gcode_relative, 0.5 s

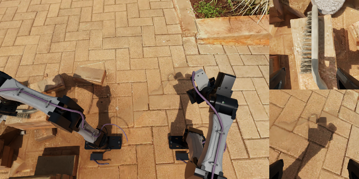R 208 -240 279, 69 13 -71, 40 -89 23, 82. L 109 587 294, 0 41 -91, 100 -3 -1, 63. Camera -170 34 966, 47 2 -88, 0 -100 -2

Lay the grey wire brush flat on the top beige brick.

T1 G91 G1 X0.0 Y0.0 Z0.0 A0.0 B0.0 C0.0 S80.5
T2 G91 G1 X0.5 Y0.6 Z1.2 A0.0 B0.2 C0.0 S64.3
